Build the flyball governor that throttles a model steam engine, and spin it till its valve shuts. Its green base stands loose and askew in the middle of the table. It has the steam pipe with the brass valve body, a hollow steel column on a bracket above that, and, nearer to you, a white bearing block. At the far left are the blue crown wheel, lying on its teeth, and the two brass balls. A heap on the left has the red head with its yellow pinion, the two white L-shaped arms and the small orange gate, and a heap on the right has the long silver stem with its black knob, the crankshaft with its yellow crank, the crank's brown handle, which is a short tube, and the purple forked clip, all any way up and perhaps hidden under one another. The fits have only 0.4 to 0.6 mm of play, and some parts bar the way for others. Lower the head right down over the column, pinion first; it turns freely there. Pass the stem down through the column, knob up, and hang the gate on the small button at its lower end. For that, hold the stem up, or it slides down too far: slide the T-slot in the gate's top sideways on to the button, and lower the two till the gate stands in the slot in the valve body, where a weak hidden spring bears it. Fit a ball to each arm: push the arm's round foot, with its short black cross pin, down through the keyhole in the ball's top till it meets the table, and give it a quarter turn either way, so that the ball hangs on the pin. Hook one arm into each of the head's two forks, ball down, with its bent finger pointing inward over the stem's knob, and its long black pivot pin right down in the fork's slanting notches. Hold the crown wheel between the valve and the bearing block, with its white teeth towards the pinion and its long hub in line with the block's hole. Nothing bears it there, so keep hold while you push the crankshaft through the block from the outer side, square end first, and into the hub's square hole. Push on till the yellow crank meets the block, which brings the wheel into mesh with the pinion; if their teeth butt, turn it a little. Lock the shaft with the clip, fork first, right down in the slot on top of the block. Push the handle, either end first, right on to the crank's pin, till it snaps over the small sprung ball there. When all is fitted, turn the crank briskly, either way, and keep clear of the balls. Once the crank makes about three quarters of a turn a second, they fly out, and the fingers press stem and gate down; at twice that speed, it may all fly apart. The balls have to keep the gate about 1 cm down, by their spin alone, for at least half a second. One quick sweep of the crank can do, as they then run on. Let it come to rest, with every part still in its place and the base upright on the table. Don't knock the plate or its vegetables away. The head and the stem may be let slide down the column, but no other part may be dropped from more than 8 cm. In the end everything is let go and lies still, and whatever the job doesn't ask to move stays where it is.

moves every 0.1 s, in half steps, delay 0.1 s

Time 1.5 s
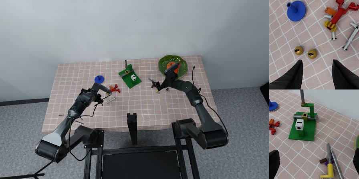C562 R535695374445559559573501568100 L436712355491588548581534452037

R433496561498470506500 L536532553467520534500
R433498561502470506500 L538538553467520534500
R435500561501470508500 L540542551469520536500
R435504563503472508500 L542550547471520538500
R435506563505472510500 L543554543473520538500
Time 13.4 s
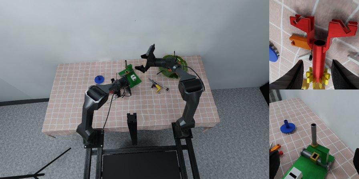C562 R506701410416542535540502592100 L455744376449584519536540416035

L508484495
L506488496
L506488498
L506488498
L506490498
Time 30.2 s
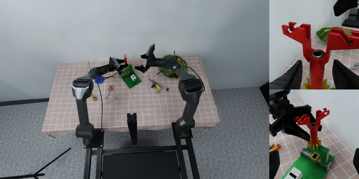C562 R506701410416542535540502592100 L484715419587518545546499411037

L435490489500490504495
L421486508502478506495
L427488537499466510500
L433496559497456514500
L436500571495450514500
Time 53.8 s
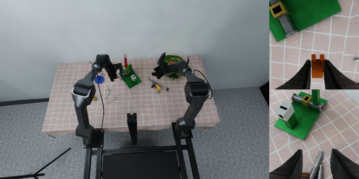C562 R536721399438573530547505588037 L464722396523597510518506402015

R576536456484508479500 L498434556513464459490
R576534454484508479500 L494430558515464459490
R576534454484508479500 L490426557515466459490
R574534452483508481500 L486420557515466459490
R572532449483508481500 L482416557515466461490
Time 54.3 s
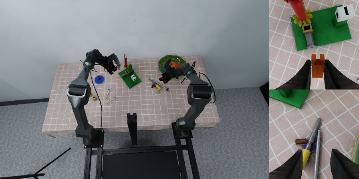C562 R551728391450583524552507585037 L464709405545586523539505408015

R551522462489506485500 L485440545512474473490
R549520462489506487500 L481438543512476473490
R551520460489506485500 L479434542512476471490
R547518463489506487500 L477440538512478473490
R543522463489506487500 L475440536512478475490
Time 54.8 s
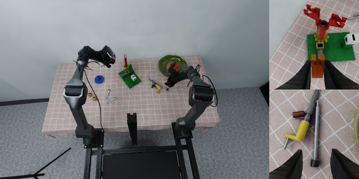C562 R561732384459589519556508583037 L461697412556574536552502415015

R539524465489506489500 L477446532512480479490
R535526467491506489500 L477450532510482481490
R530520474493506489500 L478458528509482485490
R521522484497504492500 L482472521507486488490
R513520493498504494500 L487484515502490494490
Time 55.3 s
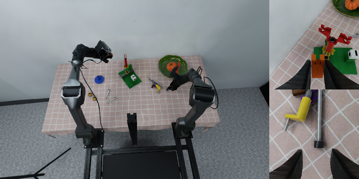C562 R565737378464592513558511581037 L459689415561566544558500419015

R508522499 L489492513502492496490
R506522498 L489496511500492496490
R502526498 L489498511500492498490
R500526498 L489498511500492498490
R500524498 L489500509500494498490
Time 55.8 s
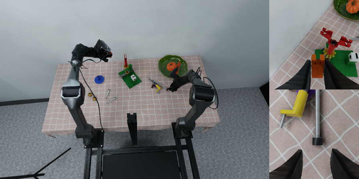C562 R566740378466593514560510580037 L459688416561565545560500420015

R500518498 L491500507
R500514496 L496500506
R500510496
R502508496
R502508498
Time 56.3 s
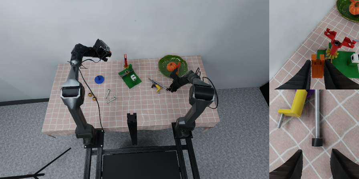C562 R566741378466593514560509580037 L458687417560565547561500421016

R502508498
R502506498
R500504498
hold
hold
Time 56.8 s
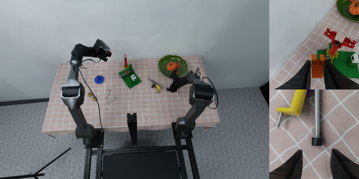C562 R566742378467593514560509580037 L458688417560565547561500421016

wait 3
R496516504502502496500
R492528505505502492500
R489534507505502492500
R491530507505502492500
R495520508504502494500
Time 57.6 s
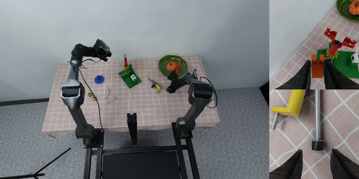C562 R564747379470594516560506579037 L458688417560565547561500421016

R496514506
R496514506
R496516504
R496516504
R496516504
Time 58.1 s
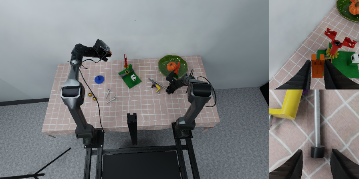C562 R563750379472594518561504579037 L458688417560565547561500421016

R498512504
R498506502
hold
hold
hold
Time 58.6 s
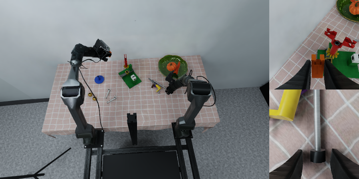C562 R563752380472594518561503579037 L458688417560565547561500421016

hold
R500500500500500500463
R500500500500500500463
R500500500500500500478
R500500500500500500483
R500500500500500500483
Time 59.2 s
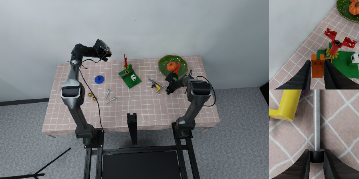C562 R563752380472594518561503579018 L458688417560565547561500421016

R500500500500500500483
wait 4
R504486500
R508472499
R508452497
R508432499
R508422501
R508420501
R506442500
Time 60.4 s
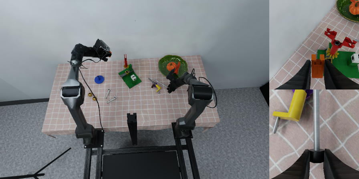C562 R564741379472594518560503580018 L458688417560565547561500421016

R506466498
R506482500
R506486502
R506486502
R506486504
